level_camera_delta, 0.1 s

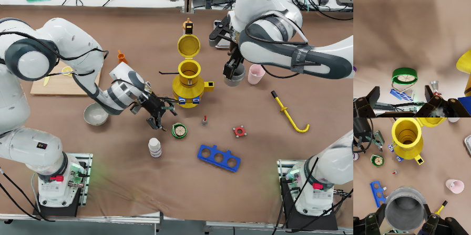R 205 796 579, 1 100 0, 58 -1 82, 70. L -30 1100 511, 61 70 -37, 52 0 85, 84. Camera 1158, -1 90 44, 100 1 0

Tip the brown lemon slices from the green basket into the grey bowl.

R499498501500500500460 L507508496500503500501
